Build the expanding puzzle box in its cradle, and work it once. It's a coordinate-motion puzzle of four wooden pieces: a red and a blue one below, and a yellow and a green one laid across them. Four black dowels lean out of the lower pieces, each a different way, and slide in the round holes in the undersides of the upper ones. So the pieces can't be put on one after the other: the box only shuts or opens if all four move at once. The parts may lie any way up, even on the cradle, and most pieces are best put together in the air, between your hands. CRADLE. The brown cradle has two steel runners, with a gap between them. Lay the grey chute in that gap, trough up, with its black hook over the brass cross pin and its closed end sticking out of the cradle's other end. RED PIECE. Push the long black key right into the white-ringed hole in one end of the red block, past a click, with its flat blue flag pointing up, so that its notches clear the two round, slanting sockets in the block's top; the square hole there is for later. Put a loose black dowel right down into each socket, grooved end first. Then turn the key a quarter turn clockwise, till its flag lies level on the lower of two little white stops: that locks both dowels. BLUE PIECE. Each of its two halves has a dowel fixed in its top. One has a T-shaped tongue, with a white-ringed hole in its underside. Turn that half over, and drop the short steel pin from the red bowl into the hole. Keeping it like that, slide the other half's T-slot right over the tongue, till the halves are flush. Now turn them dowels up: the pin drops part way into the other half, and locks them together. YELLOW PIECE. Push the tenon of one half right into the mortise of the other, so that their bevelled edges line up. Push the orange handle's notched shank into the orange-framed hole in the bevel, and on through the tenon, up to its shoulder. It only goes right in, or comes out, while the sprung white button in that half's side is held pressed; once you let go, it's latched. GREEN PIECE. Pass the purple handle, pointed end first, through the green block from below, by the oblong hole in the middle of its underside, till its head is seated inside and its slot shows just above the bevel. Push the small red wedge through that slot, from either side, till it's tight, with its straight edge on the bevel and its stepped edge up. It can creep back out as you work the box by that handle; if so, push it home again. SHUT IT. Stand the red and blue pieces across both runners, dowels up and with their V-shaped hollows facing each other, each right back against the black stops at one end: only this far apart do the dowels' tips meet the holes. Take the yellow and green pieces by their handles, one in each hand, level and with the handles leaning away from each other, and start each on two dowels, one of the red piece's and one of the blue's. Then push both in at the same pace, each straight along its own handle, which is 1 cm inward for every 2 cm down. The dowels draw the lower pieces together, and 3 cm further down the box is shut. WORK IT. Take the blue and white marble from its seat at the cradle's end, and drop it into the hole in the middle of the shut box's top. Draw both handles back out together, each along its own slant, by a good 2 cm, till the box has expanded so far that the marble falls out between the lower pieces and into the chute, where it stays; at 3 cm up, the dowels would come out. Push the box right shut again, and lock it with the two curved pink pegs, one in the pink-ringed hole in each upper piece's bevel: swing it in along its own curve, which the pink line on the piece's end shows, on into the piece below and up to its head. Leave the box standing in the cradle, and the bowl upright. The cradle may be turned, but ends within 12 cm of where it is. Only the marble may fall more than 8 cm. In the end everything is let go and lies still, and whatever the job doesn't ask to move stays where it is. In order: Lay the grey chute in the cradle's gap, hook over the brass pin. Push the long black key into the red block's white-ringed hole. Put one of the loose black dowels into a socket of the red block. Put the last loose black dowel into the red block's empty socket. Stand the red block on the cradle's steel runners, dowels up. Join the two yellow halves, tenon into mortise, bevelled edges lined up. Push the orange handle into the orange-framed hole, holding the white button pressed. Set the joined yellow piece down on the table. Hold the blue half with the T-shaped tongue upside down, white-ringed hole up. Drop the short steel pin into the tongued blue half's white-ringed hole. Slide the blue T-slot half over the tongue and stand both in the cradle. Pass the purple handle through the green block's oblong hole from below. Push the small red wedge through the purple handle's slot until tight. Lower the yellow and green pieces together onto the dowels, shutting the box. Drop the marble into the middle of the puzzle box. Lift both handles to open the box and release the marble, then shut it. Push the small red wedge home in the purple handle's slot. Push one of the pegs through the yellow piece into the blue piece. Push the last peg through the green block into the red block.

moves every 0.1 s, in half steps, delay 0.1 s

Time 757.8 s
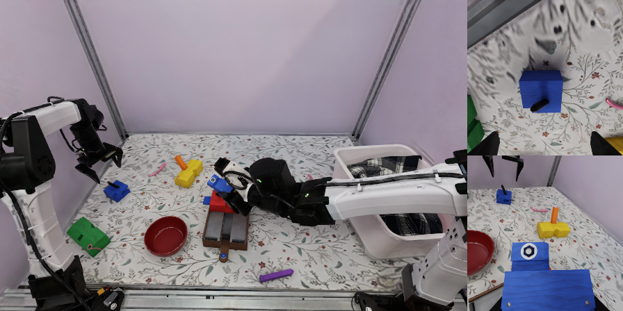C540 R492614353433540562554470578060 L389637385506600502546496589086

L478534501
L481536499
L483534498
L483530498
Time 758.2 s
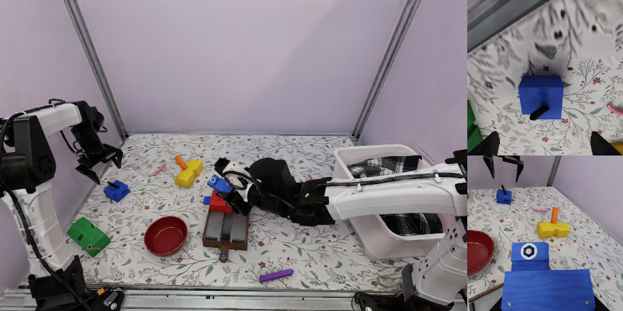C540 R492614353433540562554470578060 L388639386505600502546496589086

L483526498
L483522498
L483522498
L483520498
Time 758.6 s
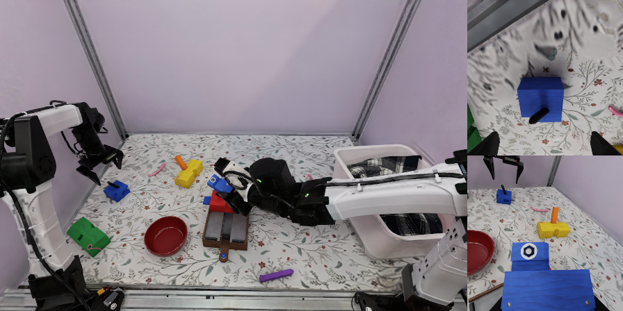C540 R492614353433540562554469578060 L388640386505600502546496589086

L483520498
L485520497
L483520498
L483520498
L483520498
L485520497
L483520498
L486518496
L489516497
L491514496
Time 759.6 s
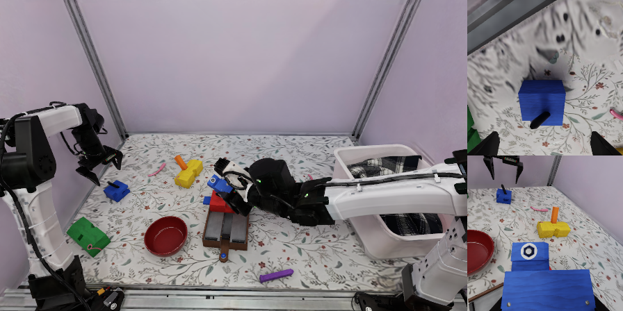C540 R492614353433540562554469578060 L387641386504600502545496589086

L491514496
L491514496
L491512496
L491512496
L491512496
L494510497
L494510497
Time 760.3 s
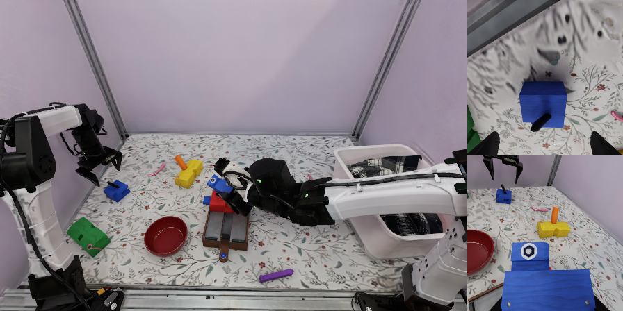C540 R492614353433540562554469578060 L387641386504600502545497589086

L495508498
L495508498
L495508498
L495508498
L495508498
L495508498
L495508498
L497506499
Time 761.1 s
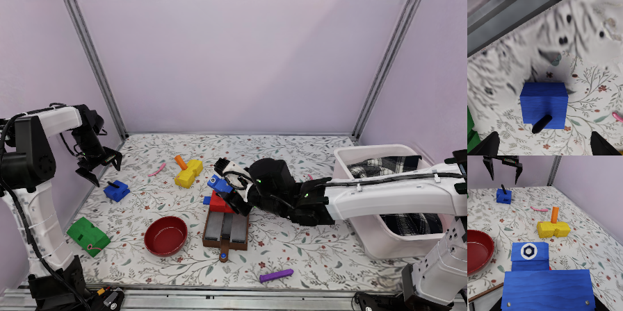C540 R492614353433540562554469578060 L387642386504600502545497589086

hold
hold
hold
hold
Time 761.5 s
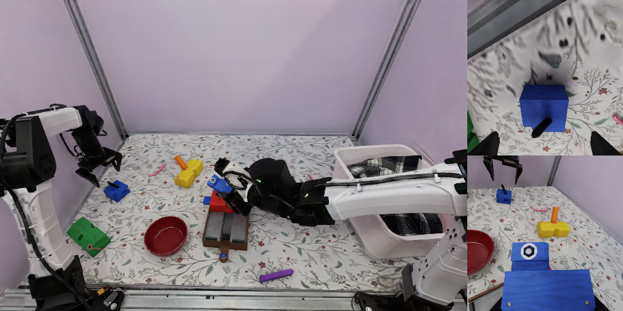C540 R492614353433540562554469578060 L386643386503600502544497590086

hold
L502504499501502502500
L503508501
L503520501
L503526505504502503500
L503538505505502504500
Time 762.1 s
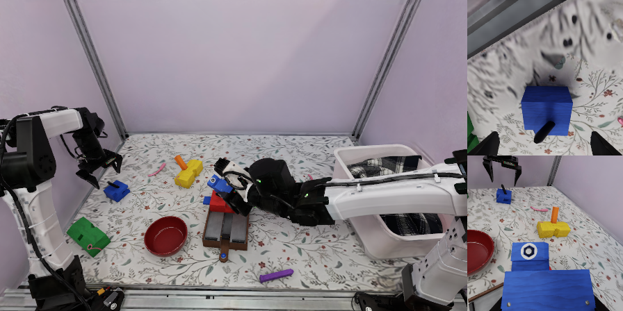C540 R492614353433540562554469578060 L386645385503600501544498590086

L502542508506502503500
L501536511506502503500
L502528515508502502500
L502524515506502503500
